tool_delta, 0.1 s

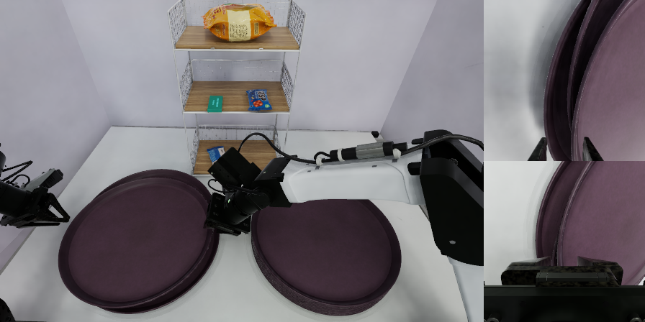R -64 511 339, -54 83 13, -84 -54 -1, 33. L -434 503 350, 42 89 20, 90 -43 0, 29. Camera 589, 1 66 75, 100 -1 0

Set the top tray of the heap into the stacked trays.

R502495509501497501501 L485509510491496498500
